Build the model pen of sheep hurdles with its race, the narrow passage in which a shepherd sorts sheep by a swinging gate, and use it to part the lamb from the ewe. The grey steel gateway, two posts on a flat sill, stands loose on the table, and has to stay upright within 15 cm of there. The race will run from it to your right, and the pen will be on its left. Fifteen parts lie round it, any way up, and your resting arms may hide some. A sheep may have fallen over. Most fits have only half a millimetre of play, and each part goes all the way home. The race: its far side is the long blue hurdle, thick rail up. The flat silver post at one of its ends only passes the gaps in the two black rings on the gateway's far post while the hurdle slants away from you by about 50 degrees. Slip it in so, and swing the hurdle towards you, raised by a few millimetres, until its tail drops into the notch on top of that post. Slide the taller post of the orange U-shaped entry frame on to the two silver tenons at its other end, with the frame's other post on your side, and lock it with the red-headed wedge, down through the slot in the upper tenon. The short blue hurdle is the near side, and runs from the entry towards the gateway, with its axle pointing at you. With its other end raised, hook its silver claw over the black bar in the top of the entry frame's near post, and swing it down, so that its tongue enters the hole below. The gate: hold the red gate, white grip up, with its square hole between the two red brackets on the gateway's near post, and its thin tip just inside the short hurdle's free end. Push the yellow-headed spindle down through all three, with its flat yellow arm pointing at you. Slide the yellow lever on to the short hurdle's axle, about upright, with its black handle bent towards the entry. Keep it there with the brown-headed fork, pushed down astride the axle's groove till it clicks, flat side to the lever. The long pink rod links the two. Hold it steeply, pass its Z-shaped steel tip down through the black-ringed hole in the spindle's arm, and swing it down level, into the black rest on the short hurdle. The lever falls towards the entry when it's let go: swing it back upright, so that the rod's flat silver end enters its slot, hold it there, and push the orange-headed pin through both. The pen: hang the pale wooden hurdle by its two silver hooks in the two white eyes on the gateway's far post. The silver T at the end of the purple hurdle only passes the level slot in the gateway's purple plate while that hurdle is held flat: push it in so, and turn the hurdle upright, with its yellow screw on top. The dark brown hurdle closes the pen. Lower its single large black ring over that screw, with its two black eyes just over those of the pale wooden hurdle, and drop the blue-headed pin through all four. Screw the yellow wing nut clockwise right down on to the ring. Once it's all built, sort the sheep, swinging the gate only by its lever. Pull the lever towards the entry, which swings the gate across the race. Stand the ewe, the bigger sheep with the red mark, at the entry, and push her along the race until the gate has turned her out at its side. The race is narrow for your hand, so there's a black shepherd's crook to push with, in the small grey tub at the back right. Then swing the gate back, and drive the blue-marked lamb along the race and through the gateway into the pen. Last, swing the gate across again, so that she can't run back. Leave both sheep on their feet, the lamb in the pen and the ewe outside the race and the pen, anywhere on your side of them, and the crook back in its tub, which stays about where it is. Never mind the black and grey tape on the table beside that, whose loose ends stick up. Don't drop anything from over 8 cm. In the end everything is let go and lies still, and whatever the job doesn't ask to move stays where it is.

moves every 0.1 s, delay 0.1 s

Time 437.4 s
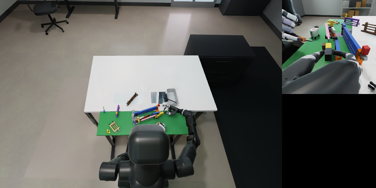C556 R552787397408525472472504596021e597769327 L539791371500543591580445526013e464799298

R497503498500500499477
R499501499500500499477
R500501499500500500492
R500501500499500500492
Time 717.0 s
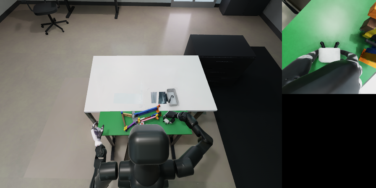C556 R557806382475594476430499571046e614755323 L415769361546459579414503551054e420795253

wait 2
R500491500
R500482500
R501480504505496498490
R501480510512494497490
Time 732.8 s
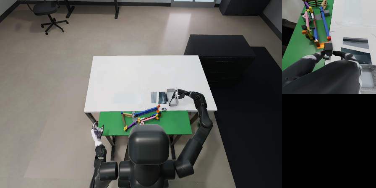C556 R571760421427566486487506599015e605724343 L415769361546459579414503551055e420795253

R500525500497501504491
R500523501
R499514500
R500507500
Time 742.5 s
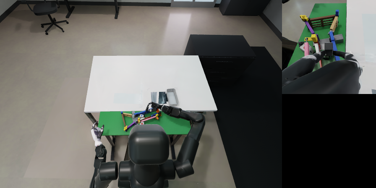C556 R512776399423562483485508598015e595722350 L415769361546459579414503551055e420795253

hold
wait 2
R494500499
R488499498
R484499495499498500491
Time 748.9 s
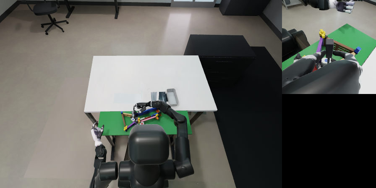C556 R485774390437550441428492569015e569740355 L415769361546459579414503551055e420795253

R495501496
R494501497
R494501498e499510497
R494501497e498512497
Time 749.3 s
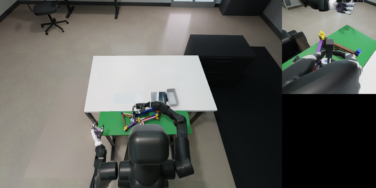C556 R483774389437550440428492569015e569741355 L415769361546459579414503551055e420795253

R492500496
R495501496
R497501497
hold
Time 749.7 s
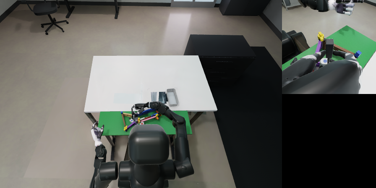C556 R481774388437549440428492569015e568743355 L415769361546459579414503551055e420795253

hold
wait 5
R497500498
R494500496
R495500496
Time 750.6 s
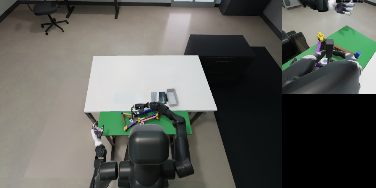C556 R480774387437549440428492569015e568743355 L415769361546459579414503551055e420795253

R495501496501500500491
R495501496e501508497
R495500495e500509497
R495499494
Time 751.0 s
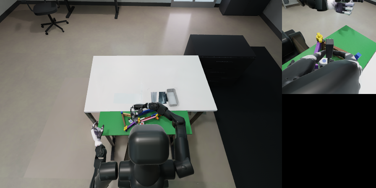C556 R478774386437551441429491569015e567744354 L415769361546459579414503551055e420795253

R494501494
R495501495
R497500498
hold
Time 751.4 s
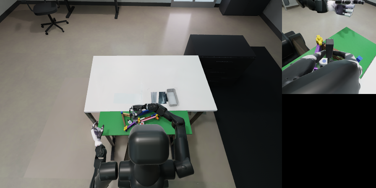C556 R476775384437550441428492569015e567746354 L415769361546459579414503551055e420795253

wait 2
R505493504500501501491
R511486508
R508477507
R505471505
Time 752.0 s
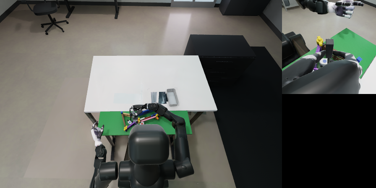C556 R477773385436549440429492569015e568745354 L415769361546459579414503551055e420795253

R501467502
R500467500
R501468501
R501468501e503487503
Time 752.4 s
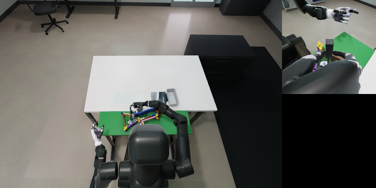C556 R478764385436549441429492570015e570740355 L415769361546459579414503551055e420795253

R501471501e502489502
R500475501
R500485500
R500492500
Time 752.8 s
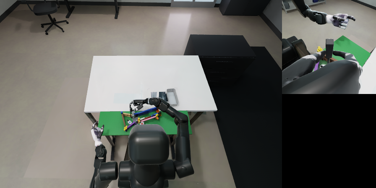C556 R478753386436549441429491570015e571736356 L415769361546459579414503551055e420795253

R500496500
R500497500
R500497500
R500497499
R501498500
hold
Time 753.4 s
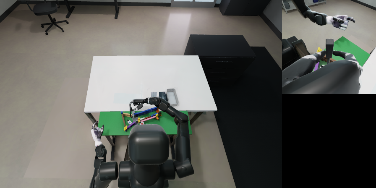C556 R478752386436549441429491570015e571735356 L415769361546459579414503551055e420795253

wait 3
R500492500
R500484500
R511479506504502498491
R521479510508503495491
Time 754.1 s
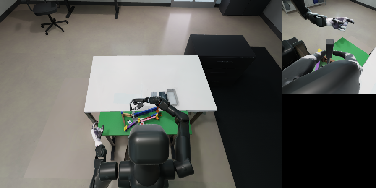C556 R478750386436549441429492570015e571733356 L415769361546459579414503551055e420795253

R539487521513506492491
R552494528517508490491
R559503530518509489491
R561508530518509490491
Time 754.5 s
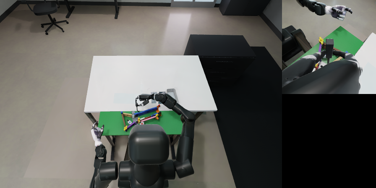C556 R493745393438565455433486573015e582725355 L415769361546459579414503551055e420795253

R559512528517508490491
R559515527517508489491
R558519526516508489491
R558521525515508490491e527509484
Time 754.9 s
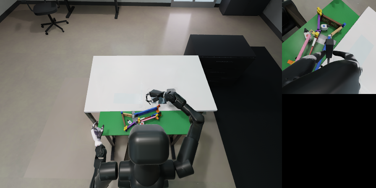C556 R514748405445581481438476575015e594722350 L415769361546459579414503551055e420795253

R557524525515508490491e524513484
R556526524514508491491
R555529523514508491491
R555531523514508490491
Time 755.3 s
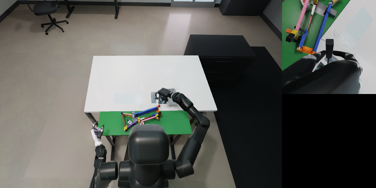C556 R532754414454589502441468574015e602725345 L415769361546459579414503551055e420795253

R554535521513508490491
R552537520513507491491
R541536515510506493491
R531534510506505494491
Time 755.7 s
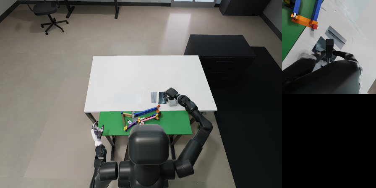C556 R552764425466590527444458571015e607729341 L415769361546459579414503551055e420795253

R522529507504503495491
R518525506504502496491
R509517502
R502511499
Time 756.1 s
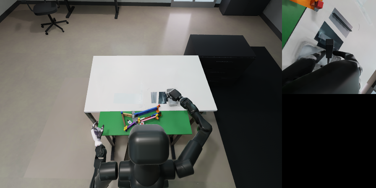C556 R563773429474589537446455571015e608734339 L415769361546459579414503551055e420795253

R499505498
R499503499
R499503499
R499503499
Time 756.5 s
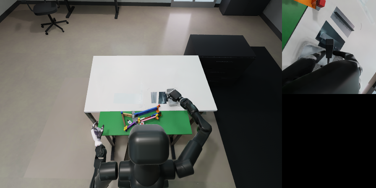C556 R564775429475589537446455571015e608735339 L415769361546459579414503551055e420795253

R499502499
R500502499
hold
hold
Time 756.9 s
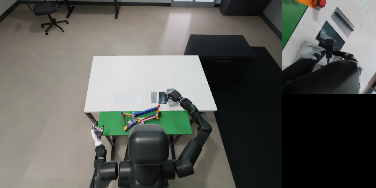C556 R564775429475589537446455571015e608735339 L415769361546459579414503551055e420795253

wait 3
R500508500
R500516500
R500522499
R500524498
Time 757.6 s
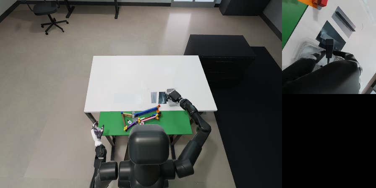C556 R564777429475589538445455570015e607736339 L415769361546459579414503551055e420795253

R500515498
R500513498
R500512500500499501491
R500513500
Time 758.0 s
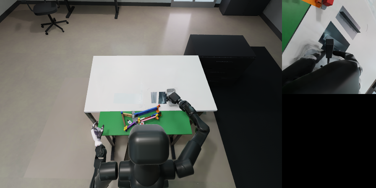C556 R564784429474589537445455570015e606740339 L415769361546459579414503551055e420795253

R500510499
R501507499
R502506500e499497502
R502507500e498497503
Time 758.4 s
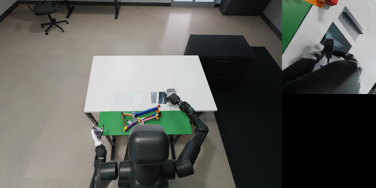C556 R564788428473589537445455570015e605741340 L415769361546459579414503551055e420795253

R502506501
R501503502
R501504502
R500503501
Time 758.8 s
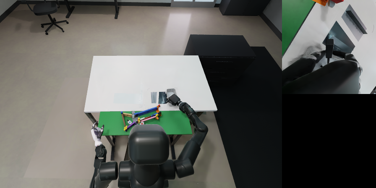C556 R565791428474589537445455570015e604741340 L415769361546459579414503551055e420795253

hold
hold
hold
R499500500500500500520
R499500500500500500520
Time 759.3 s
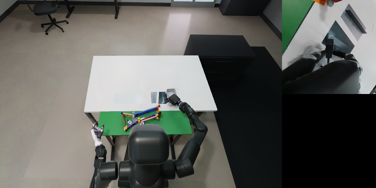C556 R565791429474589537445455570015e604742340 L415769361546459579414503551055e420795253

R499500500500500500513
hold
hold
hold
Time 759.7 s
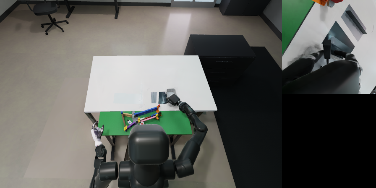C556 R564791429474589537445455570023e604741340 L415769361546459579414503551055e420795253

hold
R504489497
R508480494500501500500
R512474493
R514471493
R508481496
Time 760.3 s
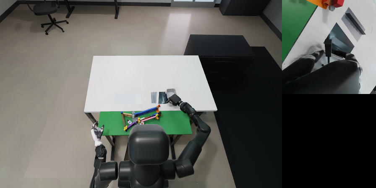C556 R565787426474590535444456571023e608739338 L415769361546459579414503551055e420795253

R504490500
R503497501
R500498501
hold
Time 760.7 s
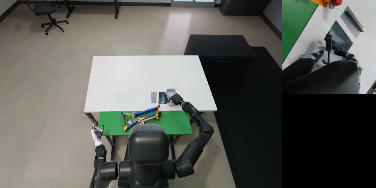C556 R568783425474590536445455570023e611736336 L415769361546459579414503551055e420795253

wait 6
R496499494497501503500
R492498488493501506500
R487496481489501508500
R488494479487501509500
R484492474485501512500
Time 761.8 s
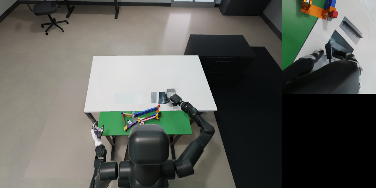C556 R564781421468590528450458576023e612735335 L415769361546459579414503551055e420795253

R481491471483502514500
R480491469482502515500
R480492468481502515500
R481493468481502515500
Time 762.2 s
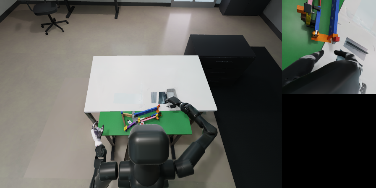C556 R554776409448585505460471587023e615733333 L415769361546459579414503551055e420795253

R480493468481502514500
R482494470483502513500
R483494472484501512500
R487497477486501510500
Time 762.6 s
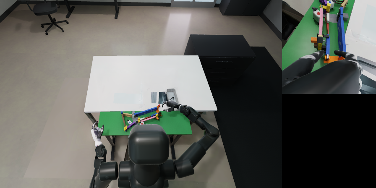C556 R546772397431571486467487594023e617733330 L415769361546459579414503551055e420795253

R489498481489502508500
R491506489494501504500
R492513494
R496512499
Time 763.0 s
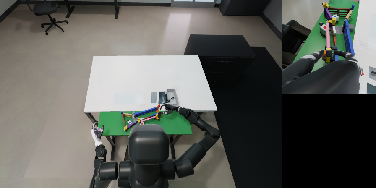C556 R542771391425562478469496595023e618734329 L415769361546459579414503551055e420795253

R498508499
R501505499
R501503500
R502503500
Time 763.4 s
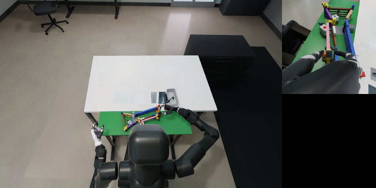C556 R541773390425562478469496595023e618735329 L415769361546459579414503551055e420795253

R502503500
R501503500
hold
hold
hold
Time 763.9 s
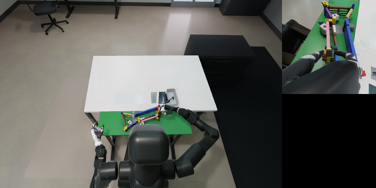C556 R541773390425562478469496595023e618736329 L415769361546459579414503551055e420795253

hold
R499503500
R497505499
R496506499
R496506498
R496506498
